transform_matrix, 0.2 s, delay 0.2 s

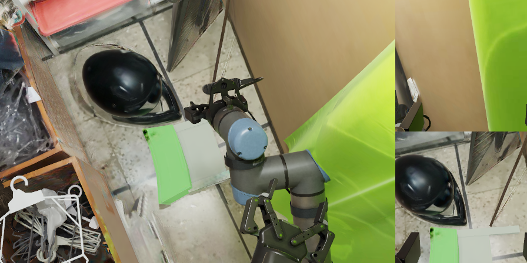R 523 -146 591, 57 3 -82, -13 -98 -12, 88. L 219 -173 982, 70 -70 -16, -72 -68 -16, 88. Camera 207 18 1808, 20 -9 -98, -39 -92 0
right matrix: 0.810 -0.131 0.571 0.523 -0.178 -0.984 0.027 -0.146 0.558 -0.123 -0.820 0.591; gripper: 0.088
left matrix: 0.000 -0.715 0.699 0.219 -0.227 -0.681 -0.697 -0.173 0.974 -0.159 -0.162 0.982; gripper: 0.088

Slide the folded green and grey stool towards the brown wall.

right matrix: 0.829 -0.149 0.538 0.529 -0.191 -0.981 0.021 -0.139 0.525 -0.120 -0.842 0.566
left matrix: 0.003 -0.741 0.671 0.210 -0.240 -0.652 -0.719 -0.182 0.971 -0.159 -0.180 0.977
